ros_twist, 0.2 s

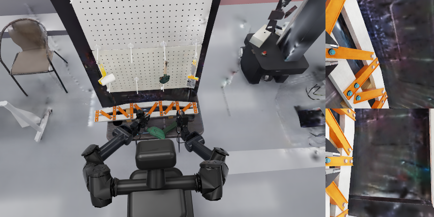R 584 -185 104, 97 7 -22, 6 -100 -2, 19. L 573 65 97, 76 -43 -49, -49 -87 1, 19. Camera -129 -26 1452, 49 -2 -87, -5 -100 -1

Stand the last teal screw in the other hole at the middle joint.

right_twist: {linear: {x: -0.128, y: -0.123, z: 0.066}, angular: {x: 0.00, y: 0.01, z: -0.05}}
right_gripper: {position: 0.020}
left_twist: {linear: {x: -0.103, y: 0.072, z: -0.013}, angular: {x: 0.56, y: 0.75, z: -0.73}}
left_gripper: {position: 0.020}
